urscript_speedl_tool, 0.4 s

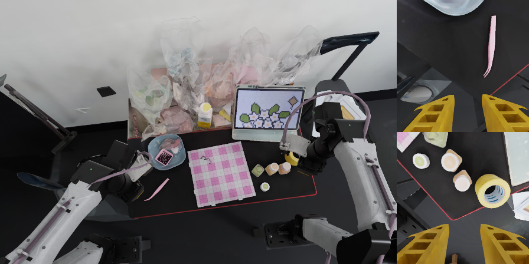R 323 735 208, 1 100 1, 42 -1 91, 35. L -225 782 140, 7 99 8, 77 0 -64, 31. Camera 882, -1 92 39, 100 1 0

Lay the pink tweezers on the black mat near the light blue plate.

speedl(in_tool([0.000, 0.000, 0.000, 0.00, 0.00, 0.00]), a=5) # right
rq_move(158) # right
speedl(in_tool([0.000, 0.000, 0.002, 0.00, -0.01, 0.00]), a=5) # left
rq_move(168) # left
